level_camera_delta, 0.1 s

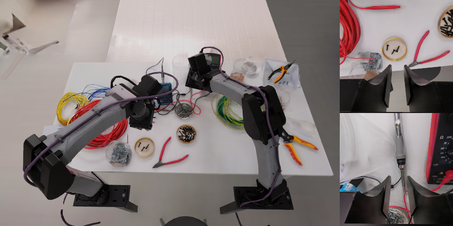R 90 787 601, -11 72 69, 96 25 -11, 30. L -111 697 329, 5 96 29, 99 0 -17, 23. Camera 843, -2 87 49, 100 2 0

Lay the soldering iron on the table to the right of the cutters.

R499532502497499498501 L500500500500500500499
